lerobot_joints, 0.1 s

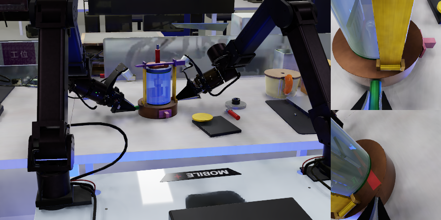R joints 14 123 78 -5 -51 -16, 439 -48 34, 17 85 -50, 80 -41 -43, 0. L joints -8 116 68 -12 54 58, 405 102 25, 14 -85 -51, -99 -17 0, 12. Camera -726 238 437, 92 -19 -35, -20 -98 1
{"right_j1.pos": 14.3, "right_j2.pos": 122.7, "right_j3.pos": 78.1, "right_j4.pos": -5.4, "right_j5.pos": -50.8, "right_j6.pos": -16.1, "right_grip.pos": 0, "left_j1.pos": -8.4, "left_j2.pos": 115.8, "left_j3.pos": 68.5, "left_j4.pos": -11.7, "left_j5.pos": 53.9, "left_j6.pos": 58.4, "left_grip.pos": 13}

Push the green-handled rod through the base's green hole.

{"right_j1.pos": 14.3, "right_j2.pos": 122.7, "right_j3.pos": 78.1, "right_j4.pos": -5.4, "right_j5.pos": -50.8, "right_j6.pos": -16.1, "right_grip.pos": 0, "left_j1.pos": -8.5, "left_j2.pos": 115.8, "left_j3.pos": 68.5, "left_j4.pos": -11.7, "left_j5.pos": 53.9, "left_j6.pos": 58.3, "left_grip.pos": 0}
